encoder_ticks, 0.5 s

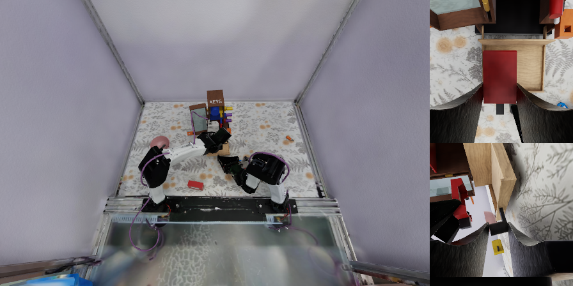R joints 58 114 19 76 32 101, 260 -13 39, 88 39 -27, -25 -11 -96, 33. L joints -51 103 77 -35 -35 -46, 322 33 106, 71 6 -71, 8 -100 -1, 49. Camera -173 -1 957, 51 2 -86, 1 -100 -2
2703,3344,2259,2916,2418,3195,33,1471,3226,2928,1653,1652,1523,49

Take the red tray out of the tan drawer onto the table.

2657,3358,2329,2858,2384,3188,0,1446,3031,2771,1760,1597,1722,6
